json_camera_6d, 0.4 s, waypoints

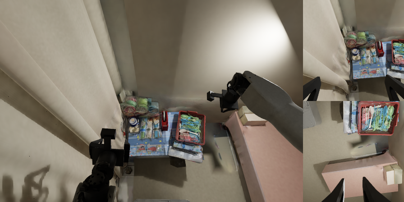R 370 41 776, 1 57 82, 20 -80 56, 24. L -145 155 574, -3 -34 94, 99 9 6, 88. Base. Camera 1433, -2 -56 -83
{"right": {"position": [0.370, 0.041, 0.776], "rotation": [-0.979, -0.161, 0.121, 0.201, -0.805, 0.559], "gripper": 0.024}, "left": {"position": [-0.145, 0.155, 0.574], "rotation": [0.105, -0.937, -0.335, 0.994, 0.088, 0.063], "gripper": 0.088}, "base": [0.000, 0.000, 0.000]}

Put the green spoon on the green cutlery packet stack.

{"right": {"position": [0.370, 0.041, 0.776], "rotation": [-0.979, -0.162, 0.121, 0.202, -0.804, 0.559], "gripper": 0.024}, "left": {"position": [-0.145, 0.155, 0.574], "rotation": [0.107, -0.936, -0.336, 0.994, 0.090, 0.065], "gripper": 0.088}, "base": [0.020, 0.003, 0.000]}
